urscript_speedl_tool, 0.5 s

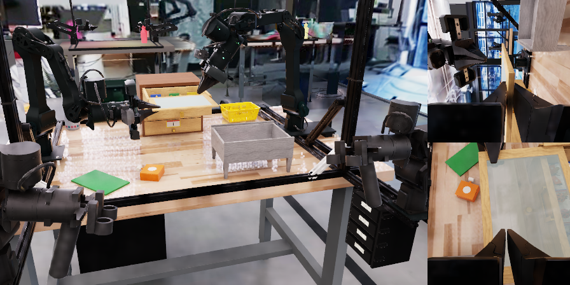R -42 271 1165, -56 82 -9, -16 0 99, 0. L -175 319 1127, 96 -1 29, 0 100 1, 5. Camera 503, 0 36 93, 100 0 0

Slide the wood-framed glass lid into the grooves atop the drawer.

speedl(in_tool([0.012, -0.089, 0.079, -0.06, 0.03, 0.11]), a=5) # right
rq_move(255) # right
speedl(in_tool([0.002, -0.005, 0.000, 0.00, 0.00, 0.01]), a=5) # left
rq_move(200) # left
